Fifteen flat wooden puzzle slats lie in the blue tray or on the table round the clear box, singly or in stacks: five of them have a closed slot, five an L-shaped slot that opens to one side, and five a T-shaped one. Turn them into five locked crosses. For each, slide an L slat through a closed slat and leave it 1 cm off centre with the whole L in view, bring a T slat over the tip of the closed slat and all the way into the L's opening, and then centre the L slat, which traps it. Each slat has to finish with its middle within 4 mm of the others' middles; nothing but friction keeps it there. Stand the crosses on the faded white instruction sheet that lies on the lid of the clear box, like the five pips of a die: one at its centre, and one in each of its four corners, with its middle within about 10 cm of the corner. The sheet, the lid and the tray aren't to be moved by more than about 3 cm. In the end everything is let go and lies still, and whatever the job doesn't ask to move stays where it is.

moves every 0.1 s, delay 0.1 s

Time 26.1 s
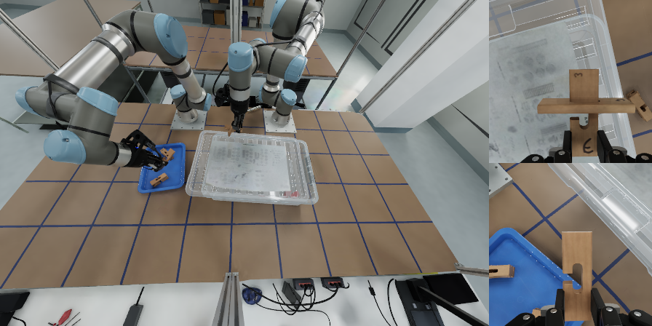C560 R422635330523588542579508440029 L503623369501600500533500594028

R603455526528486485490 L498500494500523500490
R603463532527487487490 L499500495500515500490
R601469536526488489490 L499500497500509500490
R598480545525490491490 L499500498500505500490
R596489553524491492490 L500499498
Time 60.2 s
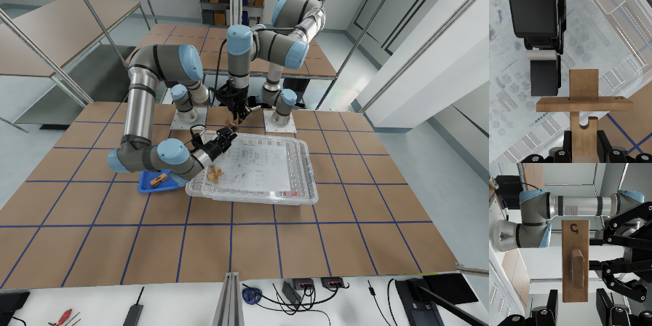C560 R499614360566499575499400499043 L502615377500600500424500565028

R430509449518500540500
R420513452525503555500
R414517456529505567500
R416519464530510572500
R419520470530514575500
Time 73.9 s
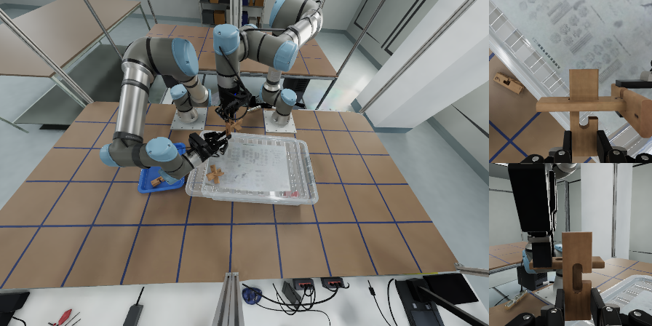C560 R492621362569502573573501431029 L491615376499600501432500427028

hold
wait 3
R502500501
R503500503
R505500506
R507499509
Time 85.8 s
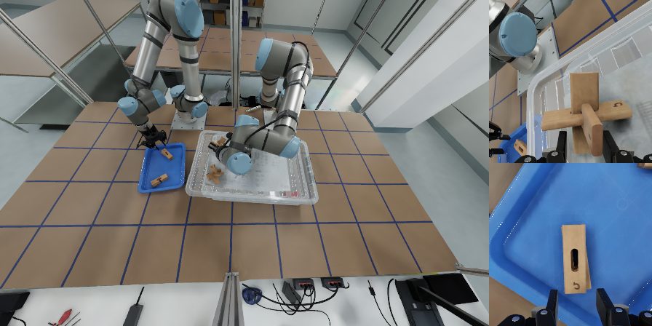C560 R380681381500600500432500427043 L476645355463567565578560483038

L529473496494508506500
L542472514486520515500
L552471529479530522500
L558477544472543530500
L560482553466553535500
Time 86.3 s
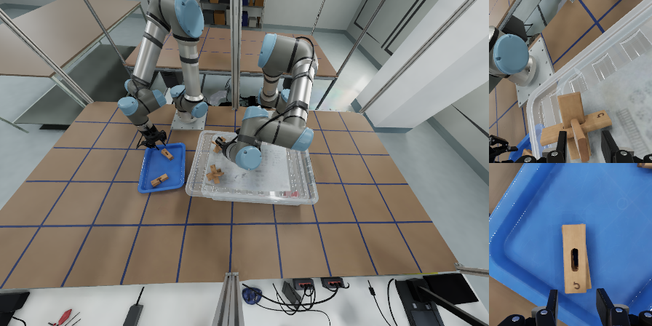C560 R380681381500600500432500427043 L485638357465569563568565466038

L558489557463561538500
L556494559461566539500
L553499557462570538500
L551503556462572537500
L549507554464575535500
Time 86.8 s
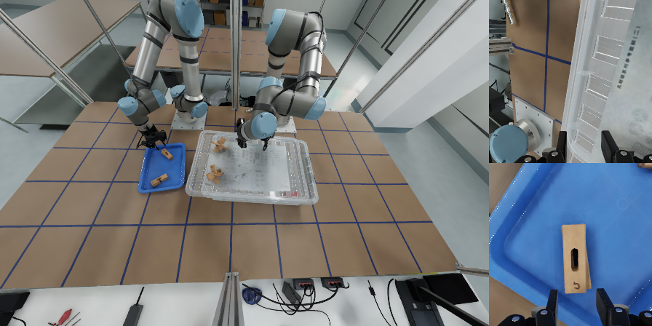C560 R380681381500600500432500427043 L502634373473580554504557418038

L547510553465576533500
L545514552466578530500
L544517551467580528500
L543522549469581525500
L542527548470582523500
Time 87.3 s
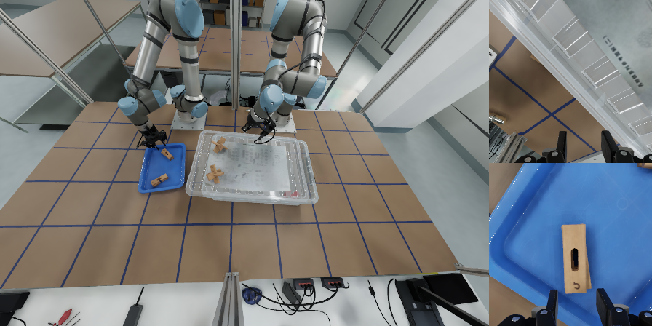C560 R380681381500600500432500427043 L516638389482590540426514434038

L540534546472584520500
L539539545472585517500
L537548542474586514500
L535554540475587511500
L531566536477587507500
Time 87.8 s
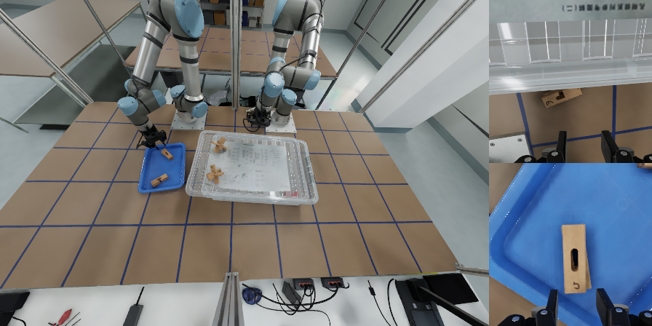C560 R380681381500600500432500427043 L528648403490597523402486515038

L527575532478587504500
L522580526481579502500
L517582520483570500500
L512570514488553499500
L508558510491538498500
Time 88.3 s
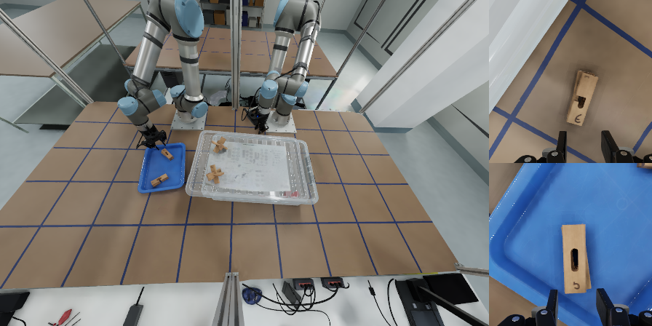C560 R380681381500600500432500427043 L536670412498600506449494586038

L505539506495523499500
L503524504497513499500
L501512502499506500500
L500506501
L500502501
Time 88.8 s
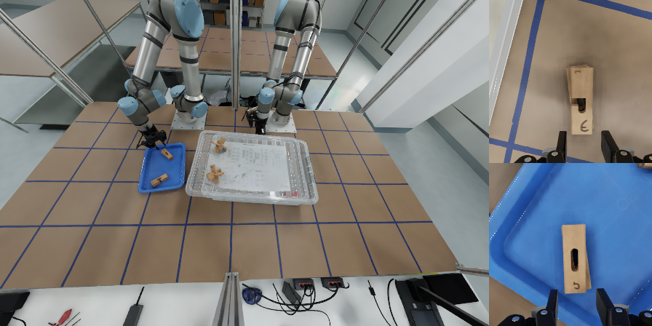C560 R380681381500600500432500427043 L538682414500600500472500596038

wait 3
R500504500 L500504500
R500508500 L500508500
R500517500 L499518499
R500525500500499500500 L499526499
R500528500 L499528499
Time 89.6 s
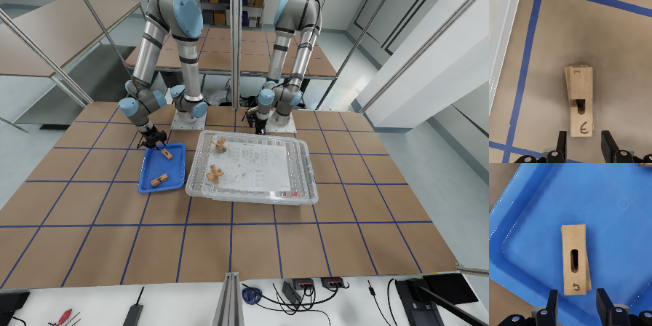C560 R380683381500600500432500427043 L538684414500600500473500596038

R500527500 L499528500
R500523500 L500523500
R500519500 L500519501
R500514500 L500513500
R501510500 L500509500
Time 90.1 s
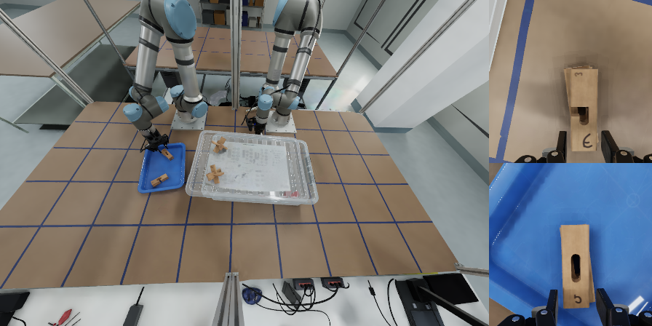C560 R380691381500600500432500426043 L538692414500600500473500596038

R501506500500499500492 L500506500
R501504500500499500492 L500504500
R501502500500499500490 L500503500
hold
hold
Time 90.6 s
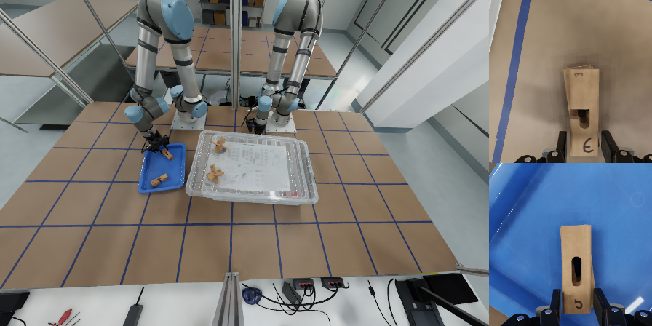C560 R380692381500600500433500426036 L538694414500600500473500596038

hold
hold
hold
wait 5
R499500500500500500467 L500500500500500500461
R499500500500500500467 L500500500500500500461
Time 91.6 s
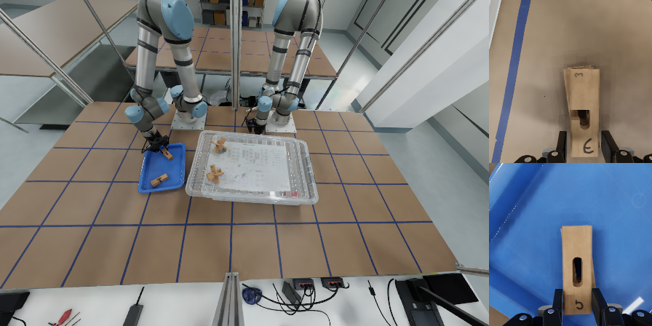C560 R380693381500600500433500426033 L538694414500600500473500596038

R499500500500500500467 L500500500500500500461
hold
R500500500500500500472 L500500500500500500472
R500500500500500500472 L500500500500500500472
R500500500500500500472 L500500500500500500472
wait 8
R500496500 L500495500
R500492500 L500491500
R501477499 L500476500
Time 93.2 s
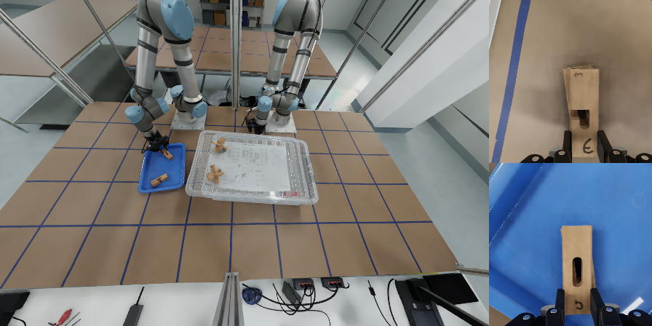C560 R380693381500600500433500426029 L538694414500600500473500596028

R502462498500498500490 L499462499499499500490
R509442494501490497490 L498440498499496500490
R517426491501481495490 L497423497500494500490
R532411484502465489490 L495406495500489500490
R544401478503450485490 L493395493500486500490
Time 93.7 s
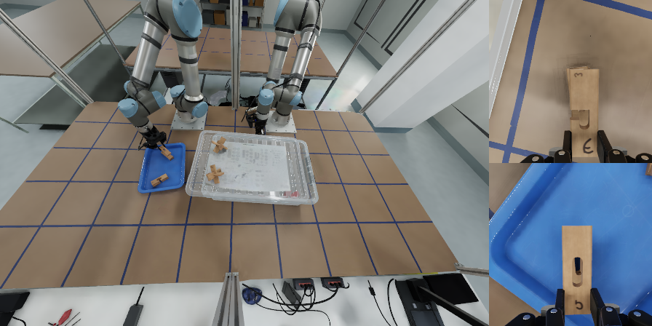C560 R382680380502600501439502421029 L537681414500600500471500596028

R557400473502438480490 L488389489500482500490
R565402470501429476490 L484386485500480500490
R572408468499424473490 L476385477500477500490
R577414467498421470490 L469385470500476500490
R580420466496419467490 L460393461500475500490
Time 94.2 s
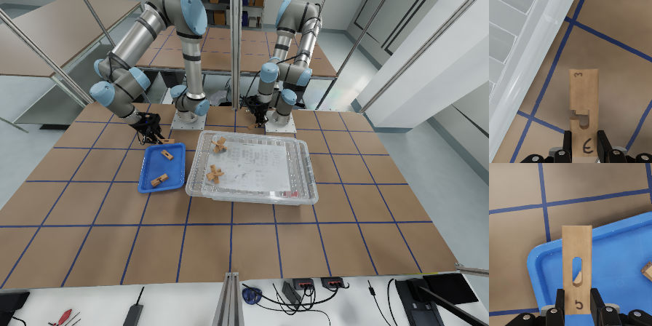C560 R398652371520597510500511401029 L533648409500600500453500588028

R582424466495419464490 L453402454500475499490
R584429466493420461490 L444417444500477499490
R586432466492421458490 L437429437500478500490
R590434467491423455490 L435447434500481500490
R593436468490425452490 L434460434500484500490
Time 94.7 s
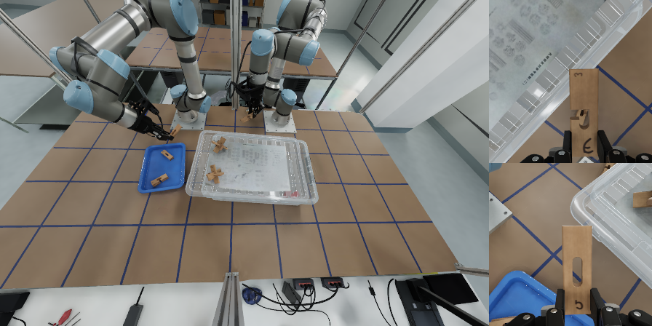C560 R423629361538587531575490435029 L519620394500600500433500574028

R596439469490428450490 L444474445500488500490
R599441471490432448490 L455484456500492500490
R606445475490436447490 L470492471500495500490
R611448478490440445490 L482496483
R614457488491447448490 L490498491
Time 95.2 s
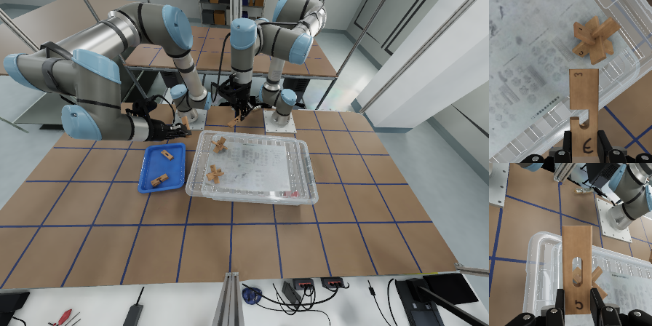C560 R452611351546568557582442503029 L503612378500600500424500566028

R615466498492454451490 L495499496
R606480511494463458490 L497499498
R597491522496471465490
R575500526498480476490
R557505527499487484490
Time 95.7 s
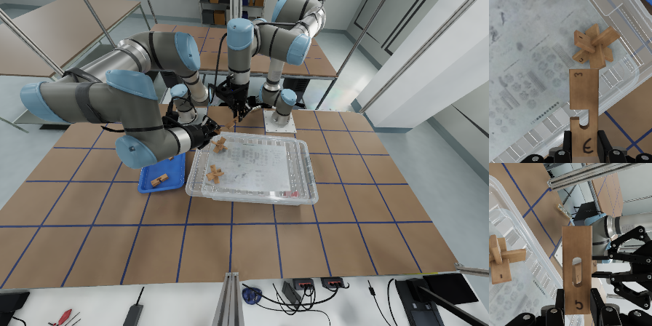C560 R484601351545551574536414537029 L502612377500600500424500565028

R536505520499493491490
R521504514500496495490
R511502508500498497490
R506500504
R503499503
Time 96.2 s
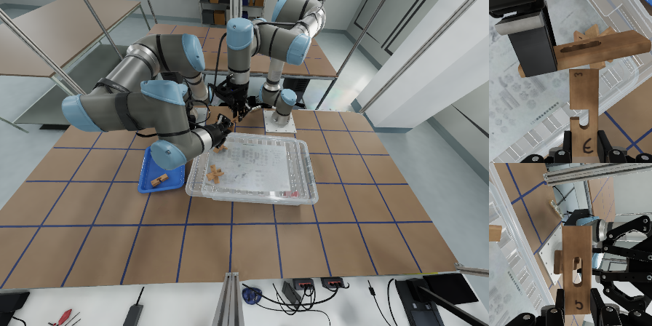C560 R495603356544546577523411540029 L501612377500600500424500565028

R502499502
R501499501
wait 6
R501502501
R500505501
R500510501
R500515501
R500515500
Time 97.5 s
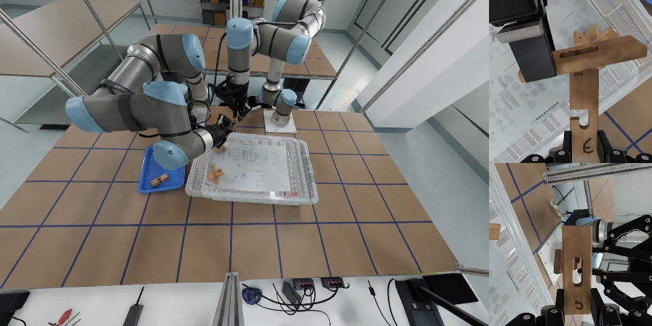C560 R496604357544546577523411540029 L501612377500600500424500565028

R500515500
R500513501
R501512502
R501510503
R502509504
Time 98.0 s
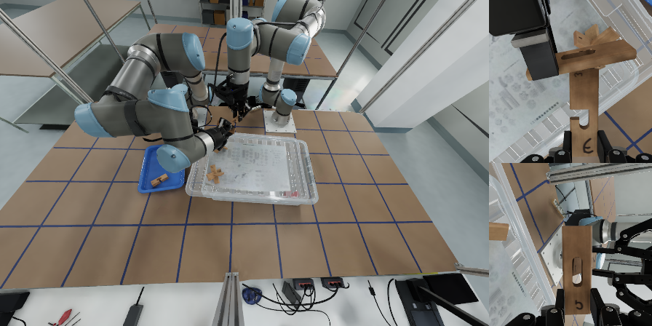C560 R496608357544546577523411540029 L501612377500600500424500565028

R501507503
R500506502
R499505502
R498505501
R497505501502502498490
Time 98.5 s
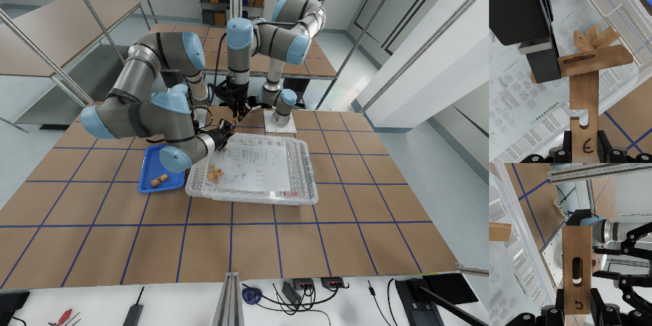C560 R496610358544546577522411540029 L501612377500600500424500565028

R497505501505503496490
R496504500511506493490
R496504500516508490490
R497504500520509487490
R498503500522511485490
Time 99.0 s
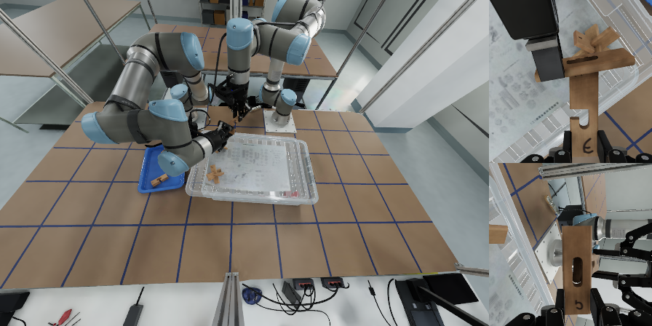C560 R495611358549538579519407533029 L501612377500600500424500565028

R499502500523511484490
R499501500523511484490
R500500500520510486490
R501499500517508488490
R502499500512506491490
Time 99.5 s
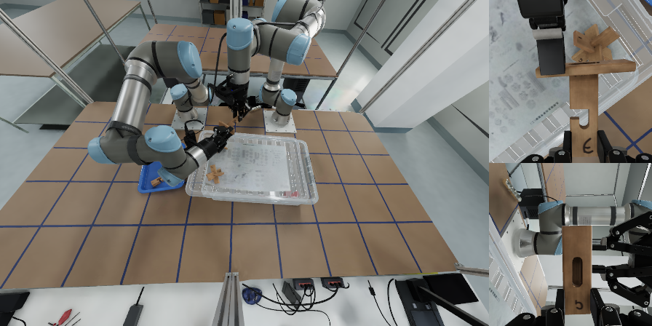C560 R495611359561511578506401510029 L501612377500600500424500565028

R502499500509504493490
R502499500505503496490
R501500500503502498490
hold
hold
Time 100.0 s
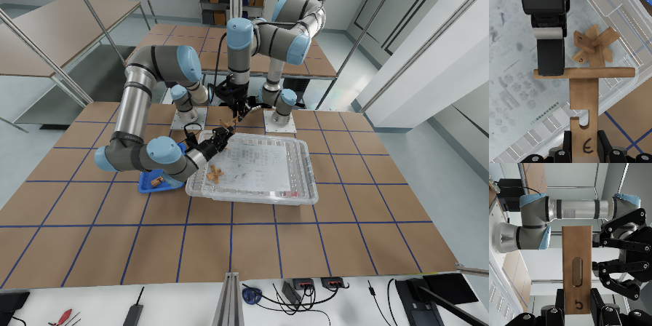C560 R496610359565500576499400501029 L501612377500600500424500565028

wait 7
R501500501
R502500502
R505500506
R508500509
R511499512
